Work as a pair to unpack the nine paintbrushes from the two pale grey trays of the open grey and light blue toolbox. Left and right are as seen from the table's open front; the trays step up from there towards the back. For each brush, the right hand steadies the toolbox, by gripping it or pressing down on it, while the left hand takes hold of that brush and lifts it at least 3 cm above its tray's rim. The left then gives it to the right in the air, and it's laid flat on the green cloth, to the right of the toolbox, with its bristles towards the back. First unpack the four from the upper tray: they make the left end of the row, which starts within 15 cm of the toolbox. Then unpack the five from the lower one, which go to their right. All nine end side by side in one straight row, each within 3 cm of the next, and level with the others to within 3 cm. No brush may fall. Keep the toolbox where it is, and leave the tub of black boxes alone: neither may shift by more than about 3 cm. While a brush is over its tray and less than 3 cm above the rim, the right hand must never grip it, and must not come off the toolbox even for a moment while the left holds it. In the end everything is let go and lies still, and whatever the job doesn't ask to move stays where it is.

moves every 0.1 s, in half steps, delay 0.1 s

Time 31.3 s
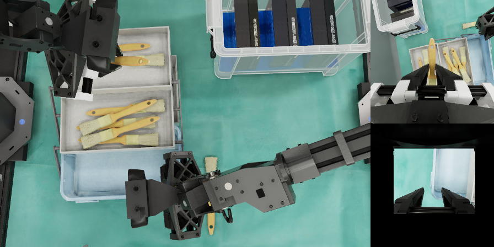C579 R485677248453588494488500599040 L470636303553584508486518403013

R534458526499486520508 L528478483510514472490
R541460531499484523508 L529480482510514469490
R536462529500484521505 L529482482510514472490
R536462535500488521500 L529484482510514472490
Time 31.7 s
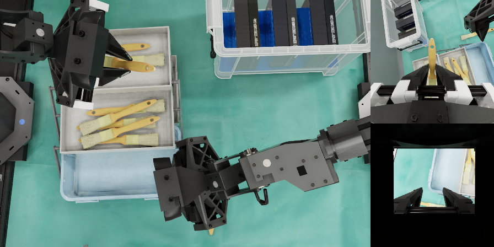C579 R491664252440579486476498597047 L475633299569572508481528406013

R539464535501490523500 L532486482510514472490
R536464535501490523500 L531486481510512472490
R536462538504492523500 L531488481512512471490
R538464544506494524500 L532490479510514469490
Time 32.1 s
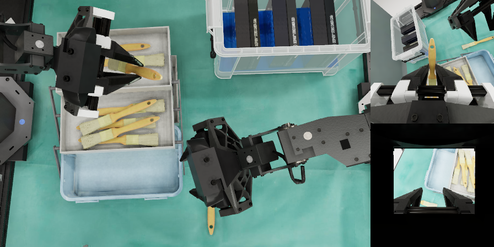C579 R497654258429568483469492595047 L480632296579561506480536409013

R536470538507494523500 L532492482510512472490
R533470540508496525500 L535492482510510469490
R533470543508498525500 L539496481512510468490
R527478537509498522500 L535498482509510471490
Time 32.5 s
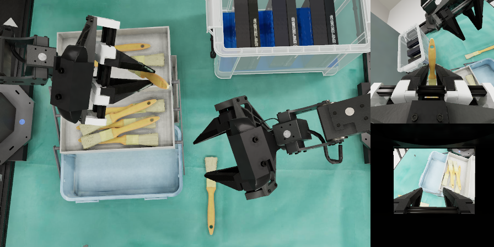C579 R503644264419556483468483593047 L485630294588547505480545413013

R527478540511500522500 L538500483510510469490
R526474544513502526500 L542500484512510465490
R519488537510502518500 L533500487510506472490
R516488536513502521500 L536498487510506469490
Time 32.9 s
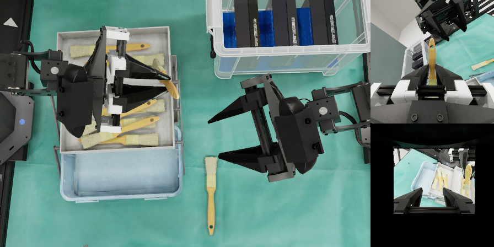C579 R508633272409540486472469591047 L492631291596528502485555418013

R516488539517502525500 L542500487509506465490
R508496530513502518500 L532500491507504472490
R504502529515504517500 L537498491509504474490
R500504527517504517500 L542500493507502475490
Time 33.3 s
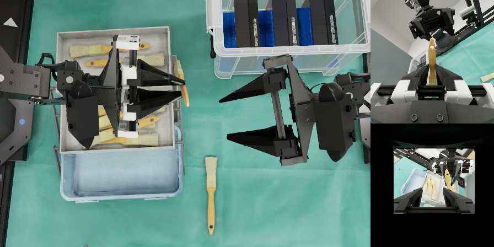C579 R511627276404527489478458588047 L497631289599513500492560421013

R498506525512506514500 L539496495507502478490
R494510524513508515500 L523490496505502485490
R490512522516508515500 L514484498502500490490
R487516519515508514500 L510484499500500494490
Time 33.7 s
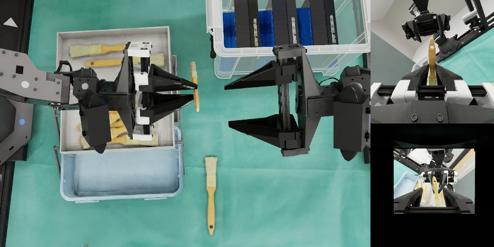C579 R511622280401513494487446584047 L501633289600504499497564423013

R483524515509506508500 L509484498
R478532511508506503500 L507484499
R475536508508506501500 L507484499
R475536508508506501500 L506488500
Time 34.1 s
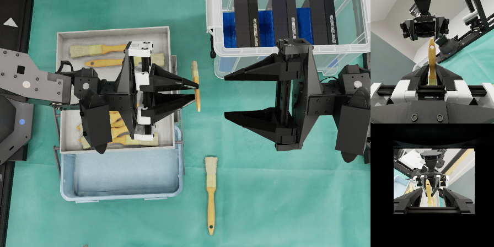C579 R510618282400502497496439579047 L502632289600503499498564423013

R474534507507506502500 L504492499
R479534503 L503496500
R484534500
R486536499502500493500
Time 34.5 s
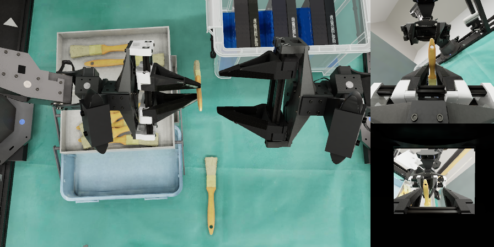C579 R508618284400497501502436577047 L503631289600502499498564423013

R487536498501500492500
R487536498501500492500
R487538498501500492500
R492526499
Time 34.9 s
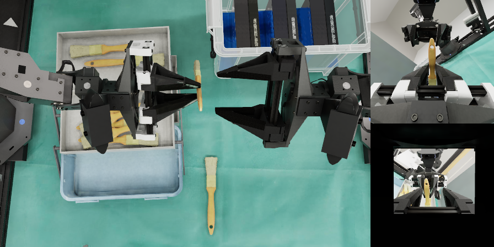C579 R507620284400499501501436577047 L503631289600502499498564423013

R496518498
R499510498
R500506500
R502506499
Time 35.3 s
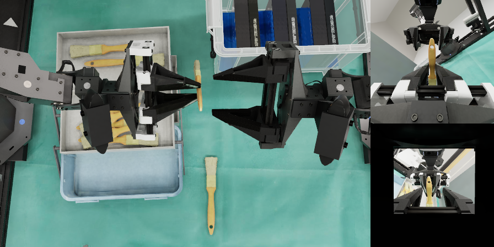C579 R506622284400500501500436577047 L503631289600502499498564423013

hold
hold
hold
hold
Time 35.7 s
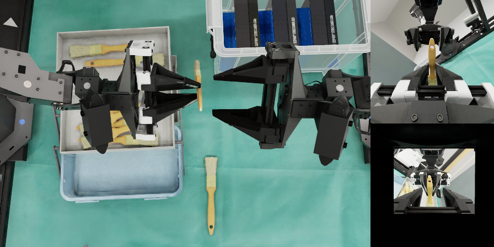C579 R507623284400501501500436577047 L503631289600502499498564423013

R480508496498502504500
R462516496498506507500
R458512495500506506500
R462496493500504506500
R476486494498500504460
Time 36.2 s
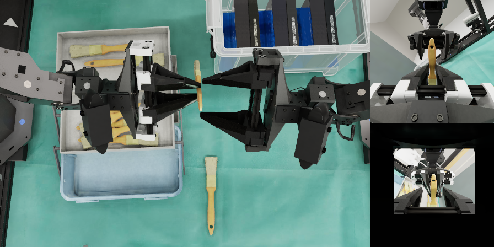C579 R502627284400500504503436577047 L503631289600502499498564423013

R489486496498500504460
R496486495498500504472
R496488495498498504491
R496488495500498503494
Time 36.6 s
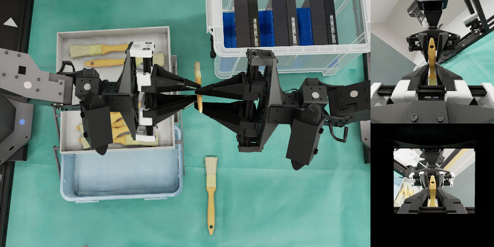C579 R500627284400499505504436577013 L503631288600502499498564423013

R496490495498498501494
R496490495498498501494
R496490495 L500498503500498500515
R497488497 L500500503500498500515
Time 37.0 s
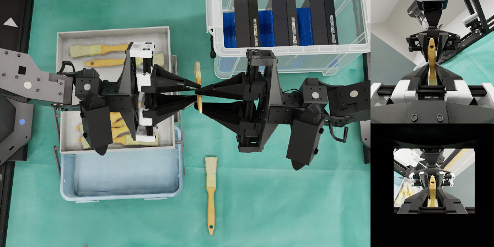C579 R500626284400499504504436577013 L503631288600502499498564423014

R497490497 L500500503500498500512
R499492498
R500494500
R500496500
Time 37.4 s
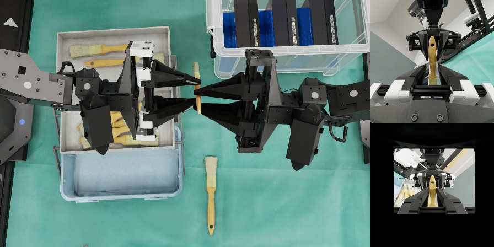C579 R499626283400499504504436577013 L503631288600502500499564423027

hold
R521498497500498497490 L482500500498502501509
R540502494500496494490 L465500499500502503509
R549512486503490479490 L449506502495500518505
R547526477506486465490 L442512506491496532500
